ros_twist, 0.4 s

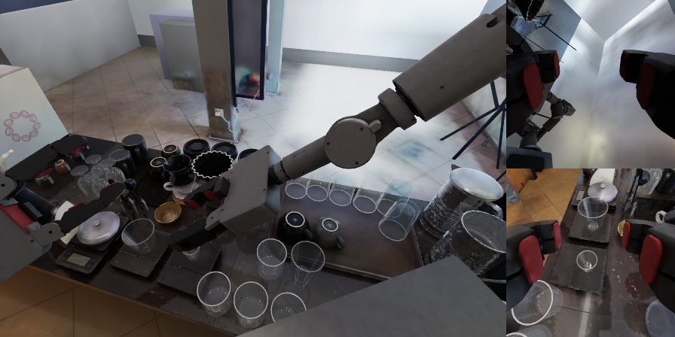R 534 36 183, 31 70 -64, 91 -41 -2, 106. L 618 184 344, 37 -90 25, 48 41 77, 106. Base. Head -18 42. Camera 133 -18 702, 70 -23 -68, -31 -95 0

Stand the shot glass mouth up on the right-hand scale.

right_twist: {linear: {x: -0.001, y: -0.006, z: 0.001}, angular: {x: -0.01, y: 0.01, z: 0.00}}
right_gripper: {position: 0.106}
left_twist: {linear: {x: 0.000, y: 0.000, z: 0.000}, angular: {x: 0.00, y: 0.00, z: 0.00}}
left_gripper: {position: 0.106}
cmd_vel: {linear: {x: 0.000, y: 0.000}, angular: {z: 0.000}}
head: {pan: 0.00, tilt: 0.00}
